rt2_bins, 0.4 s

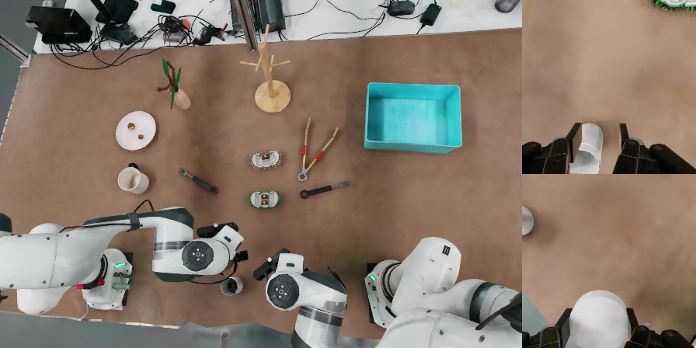R -25 -194 167, 0 0 -100, 65 -76 -1, 60. L 49 5 162, 1 -1 -100, 20 -98 1, 44. Camera 31 -244 1247, 27 15 -95, 4 -99 -14

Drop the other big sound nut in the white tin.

0 128 128 128 128 128 128 197 164 121 126 127 128 129 129
